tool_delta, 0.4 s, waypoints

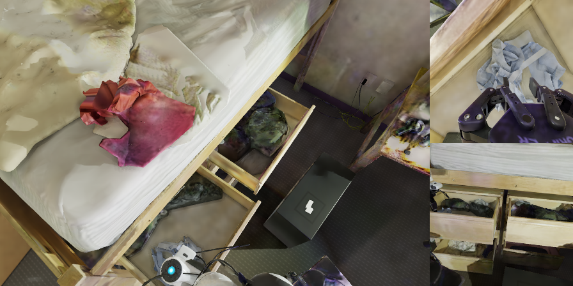R -144 1235 29, 0 100 0, -97 0 -23, 39. Camera 737, 0 88 48, 100 0 0

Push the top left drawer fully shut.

R501498497500501500499
